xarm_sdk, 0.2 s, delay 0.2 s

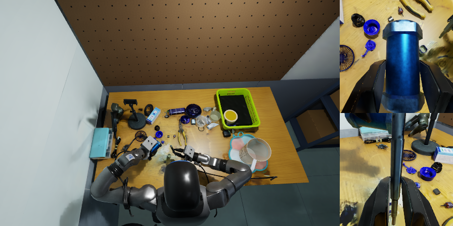R 236 7 128, 36 91 -20, 93 -37 0, 12. L 244 123 171, 44 -44 -78, -69 -72 1, 36. Camera -10 50 1037, 47 -2 -88, -4 -100 1
right.set_servo_cartesian([235.9, 6.8, 127.8, -179.3, -78.5, 67.6])
right.set_gripper_position(120)
left.set_servo_cartesian([243.5, 122.6, 171.1, 179.4, -38.4, -43.4])
left.set_gripper_position(373)

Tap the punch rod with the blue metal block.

right.set_servo_cartesian([238.3, -12.1, 135.4, -180.1, -67.8, 67.8])
right.set_gripper_position(0)
left.set_servo_cartesian([245.0, 135.6, 145.0, 179.9, -38.1, -38.2])
left.set_gripper_position(0)
